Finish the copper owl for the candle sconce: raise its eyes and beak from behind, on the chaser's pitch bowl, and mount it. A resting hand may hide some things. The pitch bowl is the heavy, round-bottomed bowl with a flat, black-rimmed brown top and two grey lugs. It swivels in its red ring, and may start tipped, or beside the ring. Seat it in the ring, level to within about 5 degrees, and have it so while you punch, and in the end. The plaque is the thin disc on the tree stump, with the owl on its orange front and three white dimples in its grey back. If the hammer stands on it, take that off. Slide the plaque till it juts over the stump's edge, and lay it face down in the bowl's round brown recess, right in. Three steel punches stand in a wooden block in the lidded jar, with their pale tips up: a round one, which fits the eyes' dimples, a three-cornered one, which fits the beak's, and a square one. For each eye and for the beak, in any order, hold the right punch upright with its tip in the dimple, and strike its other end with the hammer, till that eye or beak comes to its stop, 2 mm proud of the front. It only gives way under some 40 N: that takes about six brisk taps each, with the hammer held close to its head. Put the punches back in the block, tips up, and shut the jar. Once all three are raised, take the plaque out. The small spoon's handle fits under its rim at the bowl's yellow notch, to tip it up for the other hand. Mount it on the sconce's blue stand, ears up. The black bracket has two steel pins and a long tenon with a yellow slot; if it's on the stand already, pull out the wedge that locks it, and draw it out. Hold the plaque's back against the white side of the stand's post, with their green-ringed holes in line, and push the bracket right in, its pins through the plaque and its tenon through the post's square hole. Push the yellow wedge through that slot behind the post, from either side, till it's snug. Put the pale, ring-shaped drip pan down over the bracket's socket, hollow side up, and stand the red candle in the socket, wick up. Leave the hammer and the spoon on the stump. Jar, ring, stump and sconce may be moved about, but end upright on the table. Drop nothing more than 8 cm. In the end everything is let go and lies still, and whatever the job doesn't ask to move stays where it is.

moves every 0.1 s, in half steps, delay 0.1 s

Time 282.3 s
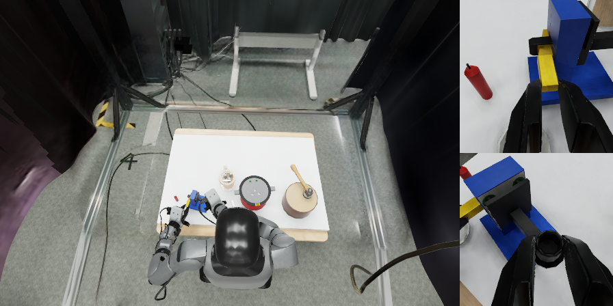C560 R473782354451562562581505559022e535744309 L450787347534537586593499463014e438741272

R530506522505514494490 L491514487494486502490
R528506520505512494490 L489514487494484502490
R528506518503510492490 L487514487492488505490
R525506516503510492490 L485514489492490505490
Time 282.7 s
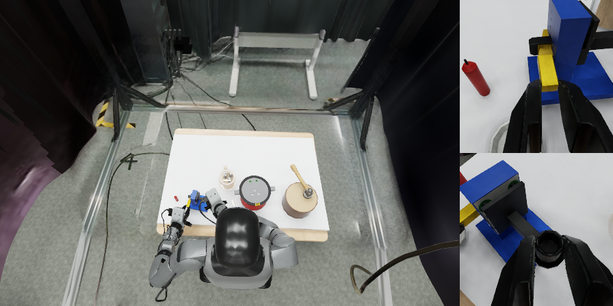C560 R474782355453561564583505556022e535745309 L451787347529536588595498469014e438741271

R525508516503510492490 L485514489492494505490
R525508516503508492490 L483514489494494504490
R525508514503508494490 L483514487494496504490
R525508514503508494490 L483514487494496504490
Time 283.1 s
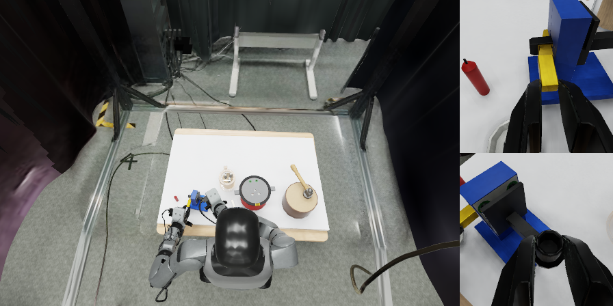C560 R474782355454561564583504556022e535745309 L451787347529537589595498470014e439742271

R523508514503508494490 L485512489494496504490
R523508514503508492490 L485512489494496504490
R523508514503508492490 L485512489494496504490
R517506509502504496514 L489510491496496502490
R508504503500502498514 L494504495498498500490
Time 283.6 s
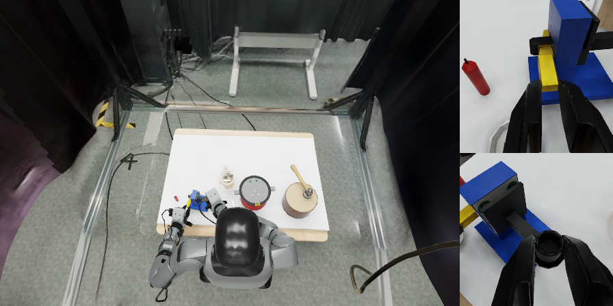C560 R474782355454561565583505555023e535745309 L451787347529536589595498470014e439742270

R506504503500502498511 L494504495
R504506498 L494504497
R503510494 L494504495
R505512494 L494506495
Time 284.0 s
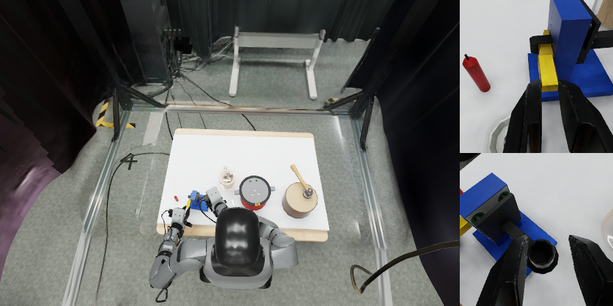C560 R475781357454559567584505554034e536744309 L450788346528537589595498470014e439742270

R507488489498496496500 L494504495
R509464483498496496500 L494504497
R491460483495484492483 L494504497
R468470483493472491483 L494504497
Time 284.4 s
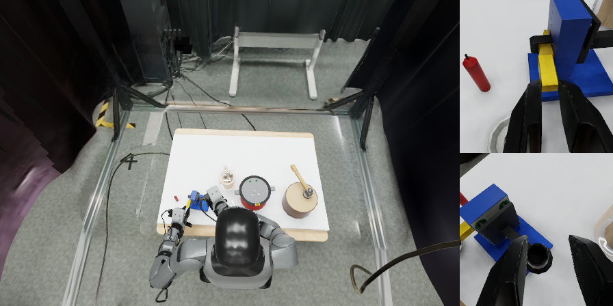C560 R475776357454558567584503554031e536743310 L450788346528537589595498470014e439742270

R453486490493460489473 L496506494
R449500488491458487482 L494506495
R469514492491470487494 L494504497
R477522492491476489500 L494504497
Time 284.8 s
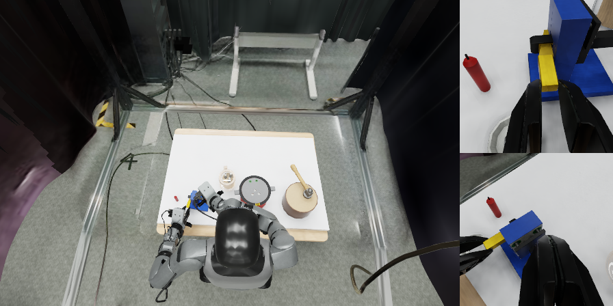C560 R465769356442560555569500572000e532737317 L450788346528537589595498470014e439742270

R479522494491478489500 L494504497
R476516496493478491500 L496504496
R490520497493486491500 L496504496
R498526500495492490500 L496504496
